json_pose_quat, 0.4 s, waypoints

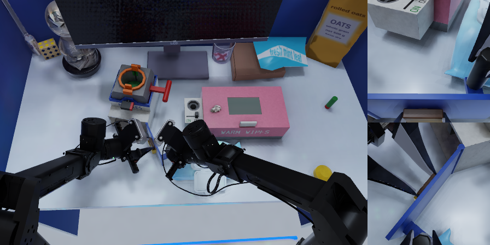R 323 28 80, 40 59 -70, 83 -56 0, 17. L 356 91 50, 32 -81 -49, -93 -36 -1, 33. Camera 7 20 851, 46 -5 -89, -6 -100 2
{"right": {"position": [0.323, 0.028, 0.080], "rotation": [0.183, -0.814, -0.432, -0.343], "gripper": 0.017}, "left": {"position": [0.356, 0.091, 0.050], "rotation": [0.281, 0.711, -0.490, 0.418], "gripper": 0.033}}

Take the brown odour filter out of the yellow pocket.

{"right": {"position": [0.323, 0.029, 0.080], "rotation": [0.184, -0.814, -0.432, -0.343], "gripper": 0.002}, "left": {"position": [0.355, 0.093, 0.090], "rotation": [0.281, 0.712, -0.490, 0.417], "gripper": 0.021}}
